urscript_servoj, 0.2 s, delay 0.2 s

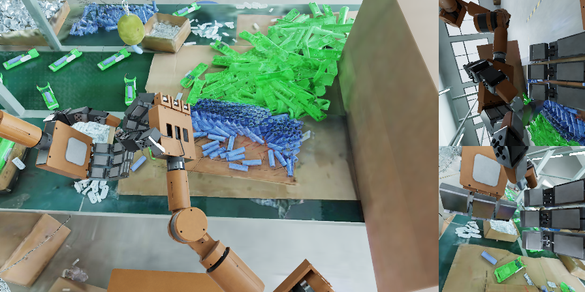R joints 123 -94 -136 -89 -64 39 123, 500 65 300, -12 88 -46, -85 15 51, 25, tips -134 -57 127, -127 -88 122, -101 -113 122, -80 -138 109. L joints -46 80 -136 101 -132 -38 28, 492 75 294, 9 -91 40, -54 -39 -75, 45, tips -136 59 129, -140 112 128, -115 138 127, -90 162 116. Camera 65 -226 884, 56 5 -83, 5 -100 -3
servoj([2.1465, -1.6486, -2.3662, -1.5582, -1.1135, 0.6834, 2.1539]) # right
rq_move(199) # right
set_thumb([-0.134, -0.057, 0.127]) # right
set_index([-0.127, -0.088, 0.122]) # right
set_middle([-0.101, -0.113, 0.122]) # right
set_ring([-0.080, -0.138, 0.109]) # right
servoj([-0.8095, 1.3917, -2.3790, 1.7671, -2.3067, -0.6687, 0.4816]) # left
rq_move(159) # left
set_thumb([-0.136, 0.059, 0.129]) # left
set_index([-0.140, 0.112, 0.128]) # left
set_middle([-0.115, 0.138, 0.127]) # left
set_ring([-0.090, 0.162, 0.116]) # left

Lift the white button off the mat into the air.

servoj([2.1473, -1.6443, -2.3640, -1.5600, -1.1153, 0.6828, 2.1589]) # right
rq_move(200) # right
set_thumb([-0.134, -0.058, 0.127]) # right
set_index([-0.127, -0.089, 0.123]) # right
set_ring([-0.079, -0.137, 0.109]) # right
servoj([-0.8122, 1.3984, -2.3833, 1.7651, -2.3092, -0.6704, 0.4762]) # left
rq_move(179) # left
set_thumb([-0.136, 0.061, 0.127]) # left
set_index([-0.132, 0.105, 0.127]) # left
set_middle([-0.108, 0.131, 0.126]) # left
set_ring([-0.082, 0.154, 0.114]) # left
